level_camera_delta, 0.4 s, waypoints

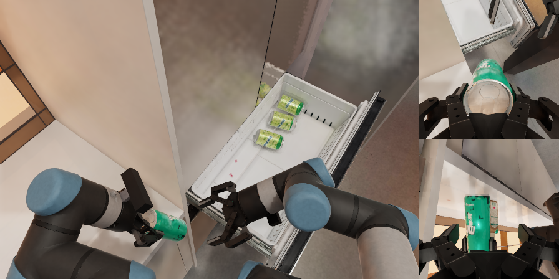R -8 733 234, -84 50 -20, 23 0 -97, 85. L -133 715 229, 41 90 11, 46 -11 -88, 56. Camera 1152, 0 84 54, 100 0 0

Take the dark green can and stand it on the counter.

R500500500500500500501 L443529532476452545474
